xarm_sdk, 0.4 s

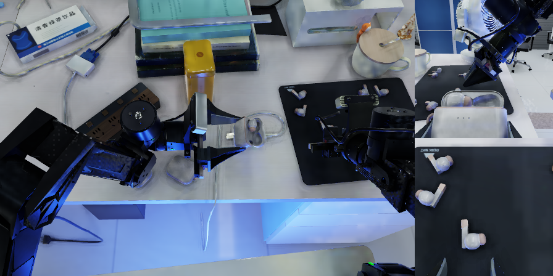R 317 -325 42, 69 0 -72, -1 -100 -1, 35. L 307 -109 97, -9 -99 5, -100 9 1, 59. Camera 21 -2 688, 43 -7 -90, -11 -99 3
right.set_servo_cartesian([316.6, -325.2, 42.2, -179.3, -43.5, -1.2])
right.set_gripper_position(337)
left.set_servo_cartesian([306.6, -109.0, 97.1, 14.2, -87.2, 70.4])
left.set_gripper_position(573)

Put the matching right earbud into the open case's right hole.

right.set_servo_cartesian([318.3, -327.1, 43.1, -180.0, -43.9, -1.0])
right.set_gripper_position(342)
left.set_servo_cartesian([306.6, -108.9, 97.1, 16.2, -87.3, 68.4])
left.set_gripper_position(184)
